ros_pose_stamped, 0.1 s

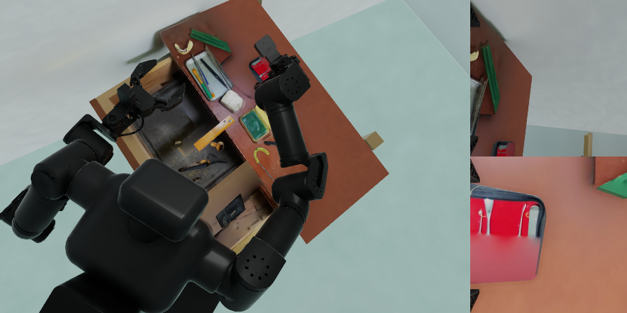R 549 -15 175, 9 26 -96, 94 -33 1, 106. L 376 238 297, 95 -14 -28, -14 -99 -1, 108. Camera 159 -119 1539, 7 5 -100, 52 -85 0
right_pose: {position: {x: 0.5494, y: -0.0155, z: 0.1749}, orientation: {x: -0.808, y: -0.573, z: -0.114, w: 0.077}}
right_gripper: {position: 0.1063}
left_pose: {position: {x: 0.3757, y: 0.2375, z: 0.2974}, orientation: {x: 0.797, y: -0.060, z: 0.599, w: 0.041}}
left_gripper: {position: 0.1078}

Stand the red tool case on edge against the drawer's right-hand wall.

right_pose: {position: {x: 0.5485, y: -0.0142, z: 0.1690}, orientation: {x: -0.808, y: -0.574, z: -0.113, w: 0.079}}
right_gripper: {position: 0.1071}
